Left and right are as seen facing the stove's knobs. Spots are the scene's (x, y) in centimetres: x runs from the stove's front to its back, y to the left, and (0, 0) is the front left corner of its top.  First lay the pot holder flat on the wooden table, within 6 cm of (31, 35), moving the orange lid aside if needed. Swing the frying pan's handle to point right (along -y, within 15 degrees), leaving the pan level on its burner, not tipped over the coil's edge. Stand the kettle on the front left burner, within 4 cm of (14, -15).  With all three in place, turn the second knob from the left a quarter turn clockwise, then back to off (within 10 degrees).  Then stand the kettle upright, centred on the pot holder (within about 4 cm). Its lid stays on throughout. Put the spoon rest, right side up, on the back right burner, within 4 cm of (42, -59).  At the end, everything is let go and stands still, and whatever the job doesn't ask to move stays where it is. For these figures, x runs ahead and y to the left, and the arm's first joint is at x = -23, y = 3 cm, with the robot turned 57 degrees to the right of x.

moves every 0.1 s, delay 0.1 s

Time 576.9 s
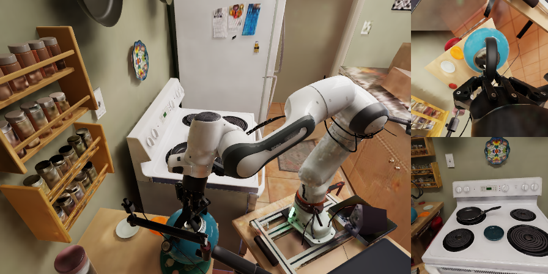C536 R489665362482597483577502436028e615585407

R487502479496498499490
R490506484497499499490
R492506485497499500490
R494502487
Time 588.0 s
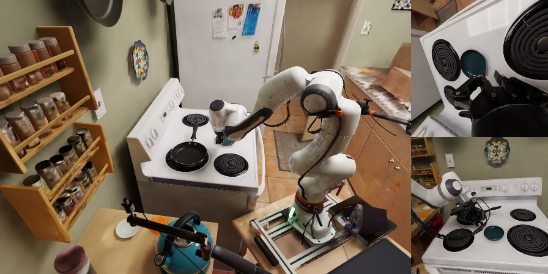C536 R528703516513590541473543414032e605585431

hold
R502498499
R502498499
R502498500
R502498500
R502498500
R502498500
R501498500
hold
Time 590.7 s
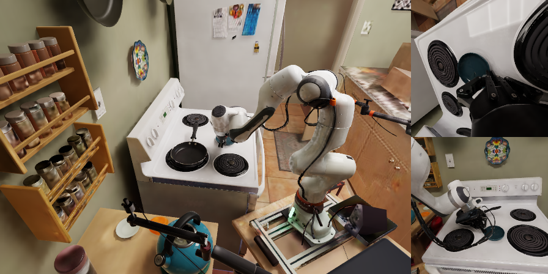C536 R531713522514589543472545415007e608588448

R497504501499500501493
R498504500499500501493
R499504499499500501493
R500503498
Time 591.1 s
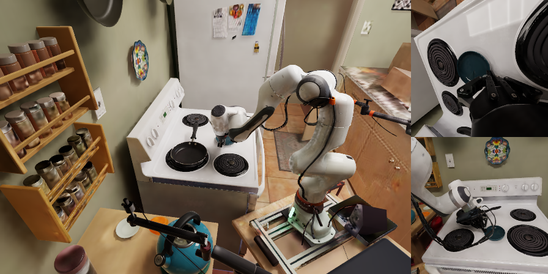C536 R530713523514589543472545415007e608588449

R500503498
R500503498
R500503498
R500496498
R500488499
R499479502
R499469505
R500465510
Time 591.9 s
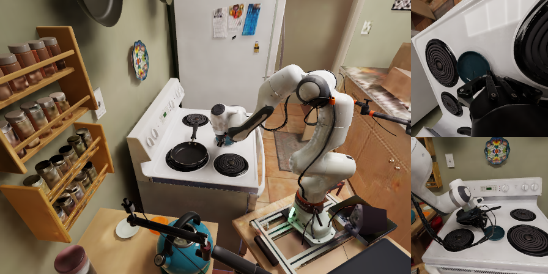C536 R530712522513591539470541414007e608588448

R501462513503498499493
R502468512504498498493
R503474508504498498493
R505480506504498498493
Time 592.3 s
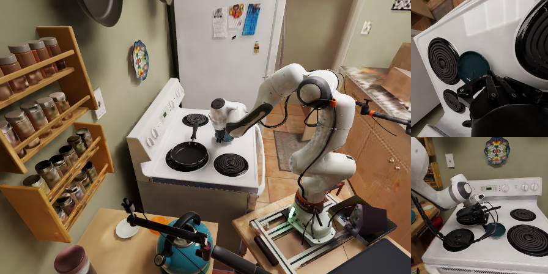C536 R529707524512591539470541414007e608587445

R505482505503498498493
R505483505503498498493
R505483505503499498493
R504485504504499498493
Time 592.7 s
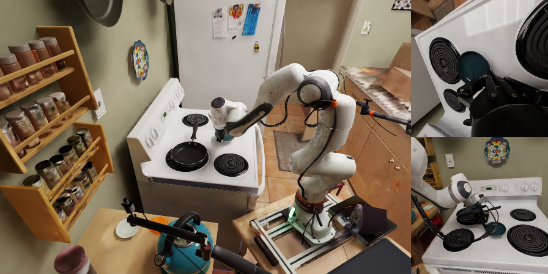C536 R529706525513591539471541413007e608587444

R503488503503499498493
R502492501
R503497500
R503501499
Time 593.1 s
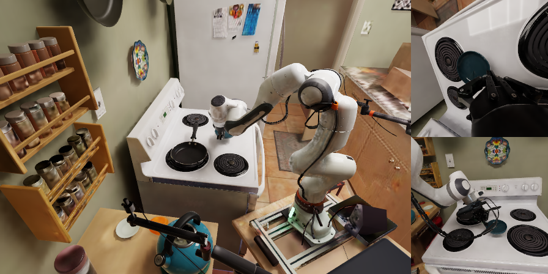C536 R529702526513590542473544414007e607586440

R503503499
R502503499
R501502499
hold
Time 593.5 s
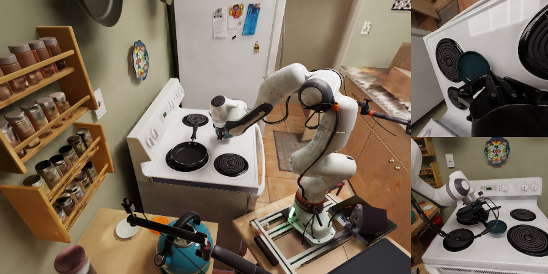C536 R530702526514590542473544414007e607586440

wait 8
R497500511500496501493
R495500523500492501493
R493499537500486501493
R490499550500483502493
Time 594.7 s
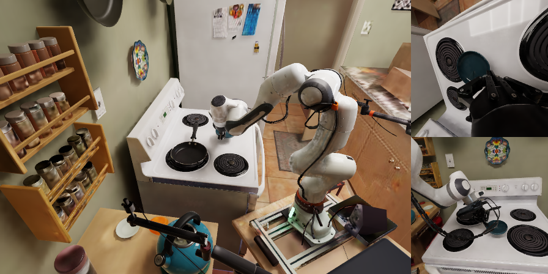C536 R531702527514590542476544413007e607586441

R488501552500482503493
R486502553499481503493
R484503553499480503493
R483502552499480503493
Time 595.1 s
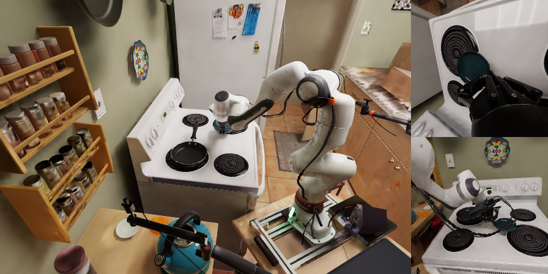C536 R530701542506590543493544410007e611589452

R481502553500479503493
R480503553500479503493
R479503550500480504493
R475504549500479504493
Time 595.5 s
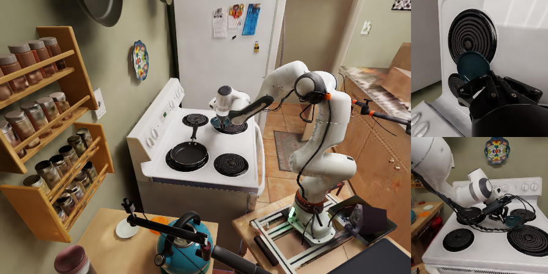C536 R527700555499590543509543410007e613593462

R471505549500479504493
R471506545500480503493
R465507544500480503493
R460509542501479503493
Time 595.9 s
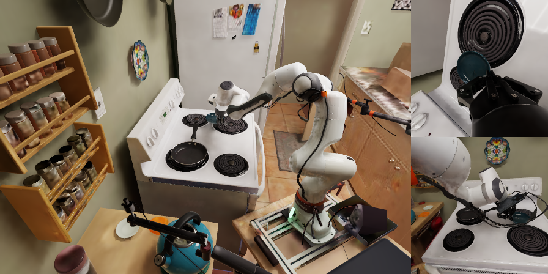C536 R522700567490591541525542413007e616600473

R459509539501481503493
R456511537501481502493
R455512537501481501493
R455513535501481500493
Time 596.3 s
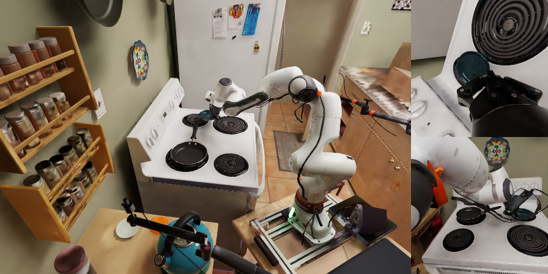C536 R511699577479590538543543421007e615610483

R456515534500483500493
R460516531500485500493
R464517528499487501493
R471516523499489501493
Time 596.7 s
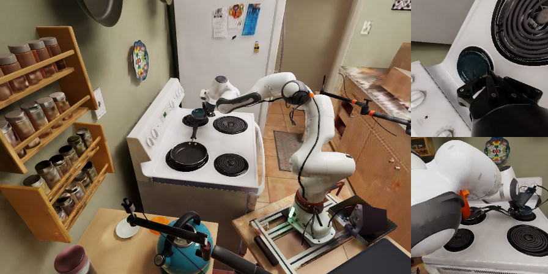C536 R500700584473590535556544430007e610620491

R479520517499493501493
R486522511499496500493
R490523507
R493522505
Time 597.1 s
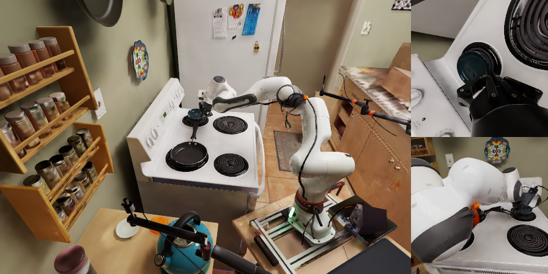C536 R496703588471590533560544433007e608626494

R494521505
R496518505
R496518505
R496518505
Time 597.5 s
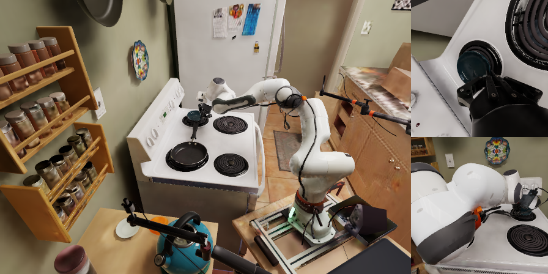C536 R495706588470590531560543432007e607628495

R496518505
R496516505
R496514505
R496512505
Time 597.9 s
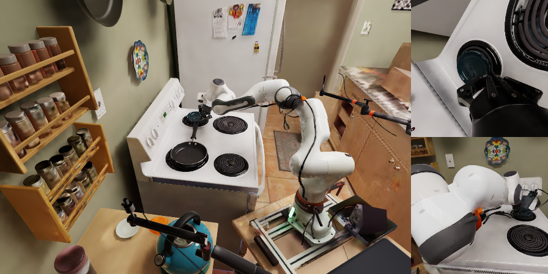C536 R495708587471591531560542432007e606629495

R496511505
R496511505
R496511505
R496509505
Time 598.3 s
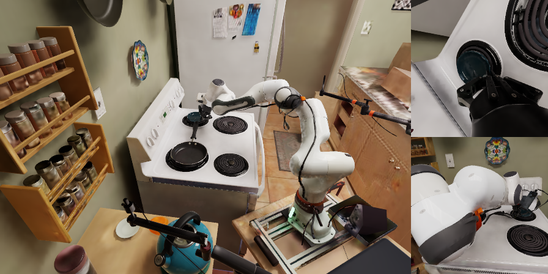C536 R496709588472591531560542432007e606629495

R496506504
R497503503
R499502501
hold
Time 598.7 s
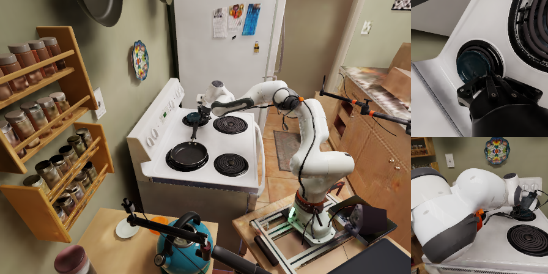C536 R494710589471590532561543433007e605630496

hold
R501502499
R501502499
R501501499
R501501499
R501501499
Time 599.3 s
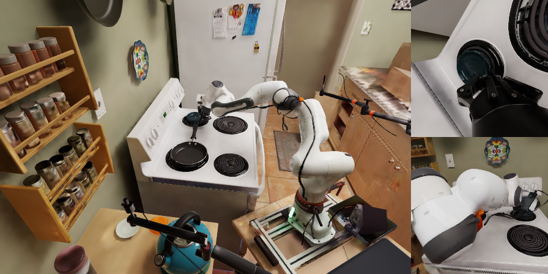C536 R494710589471590532560544433007e605631496

R501501499
hold
R501501499500500500521
R501501499500500500521
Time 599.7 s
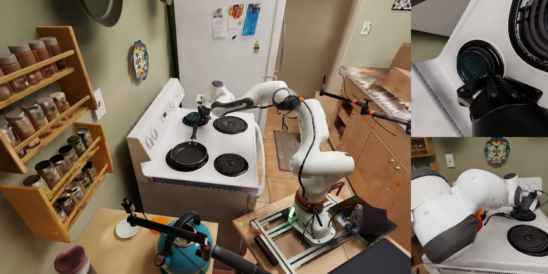C536 R494710589471590532560544433008e605631496

R501501499500500500520
R500500499500500500511
hold
R500498499
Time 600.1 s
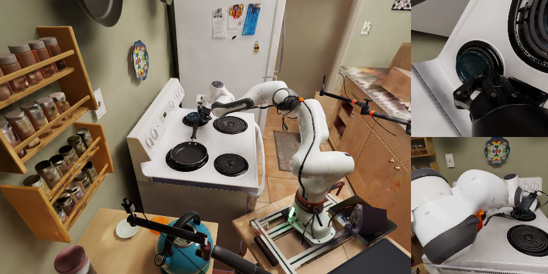C536 R495711589471590532560543433028e605630496

R500498499
R500498499
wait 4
R504489495
R508480491
R514466485500500500514
R521457479499500500514
R529452473499500499540
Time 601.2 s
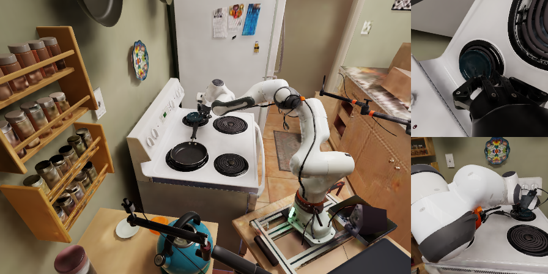C536 R494705588470589534560545434035e606627494

R534451468498500499536
R533460469498500498540
R529470472498500497540
R521484479498499497531
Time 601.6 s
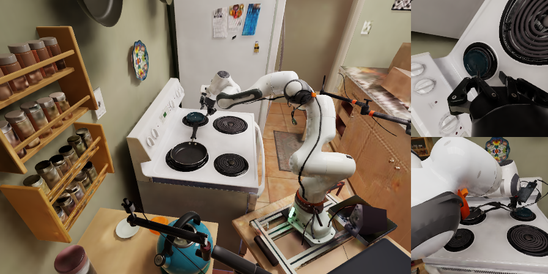C536 R502690581469589534559546433068e614616488

R514493485498499498522
R509498490498499499512
R506498494
R504497495
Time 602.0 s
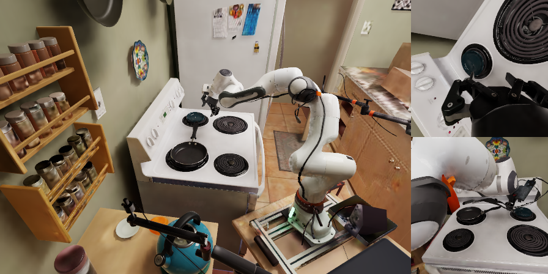C536 R504689579471590534560544433090e616611485

R503495496
R502495497
R502496498
R501497499
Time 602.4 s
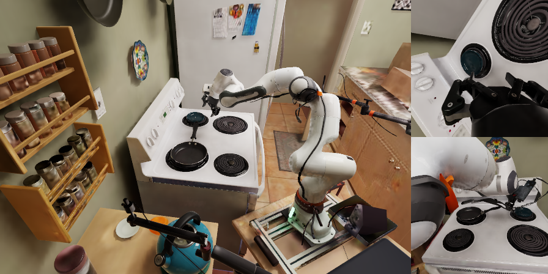C536 R505688578470590533559544432089e617611485

hold
hold
hold
hold
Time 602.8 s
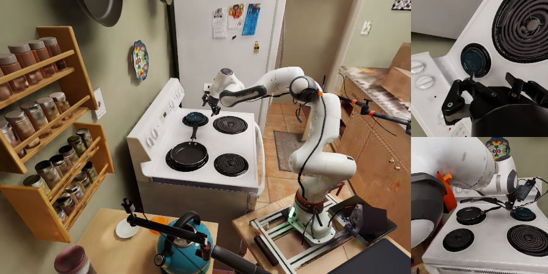C536 R505688578470590533560544433089e617610485

hold
hold
hold
hold
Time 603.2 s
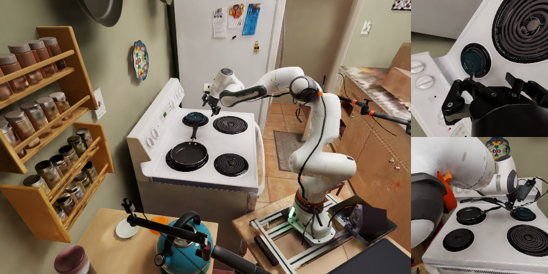C536 R505688578470590533560544433089e617610485

hold
hold
hold
hold
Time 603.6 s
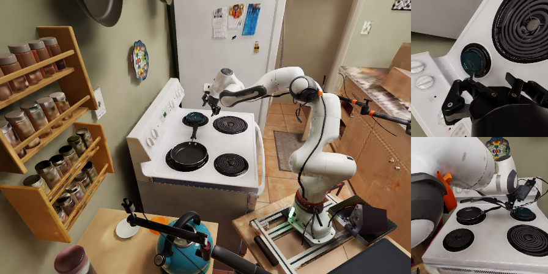C536 R505688578470590533560544433089e617610485

hold
hold
hold
hold
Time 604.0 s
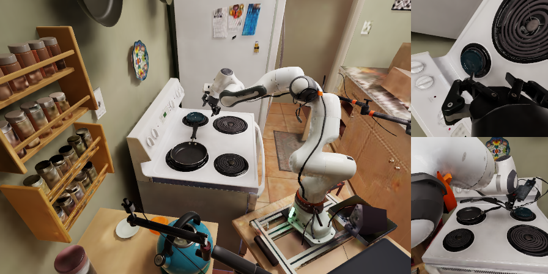C536 R505688577470590533560544433089e617610485

done
